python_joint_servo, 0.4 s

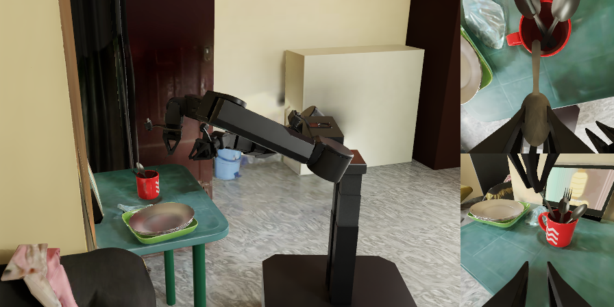R joints -45 45 41 -110 -67 5 33, 593 -103 123, 59 78 -20, 79 -61 -1, 21. L joints 114 1 -110 61 118 59 -84, 663 1 186, 10 10 -99, 4 -99 -10, 23. Torso joints 218. Base. Camera 393 1738 813, 3 -94 -34, -100 -3 0
right.servo_j([-0.782, 0.780, 0.722, -1.923, -1.163, 0.085, 0.577])
right.gripper.move(0.021)
left.servo_j([1.992, 0.010, -1.923, 1.066, 2.054, 1.024, -1.470])
left.gripper.move(0.023)
torso.move(0.218)
base.move(0.000, 0.000, 0.000)

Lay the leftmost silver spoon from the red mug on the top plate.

right.gripper.move(0.022)
left.servo_j([2.066, 0.001, -1.912, 1.130, 2.071, 1.063, -1.505])
left.gripper.move(0.017)
